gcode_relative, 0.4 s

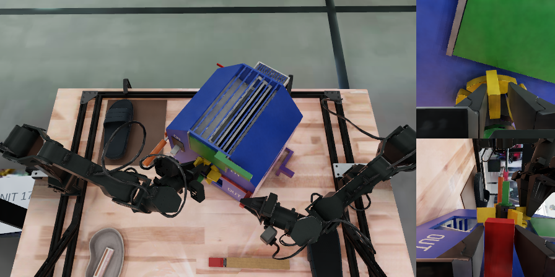R -88 -96 160, 42 89 -18, 9 15 98, 24. L 8 35 202, 67 -68 -30, -57 -73 37, 17. Camera -299 -2 1020, 43 1 -90, 1 -100 -1

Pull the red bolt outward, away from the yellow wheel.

T1 G91 G1 X0.0 Y0.0 Z0.0 A0.0 B0.0 C0.0 S8.2
T2 G91 G1 X-6.6 Y-9.2 Z2.2 A10.0 B-9.1 C-5.2 S16.6
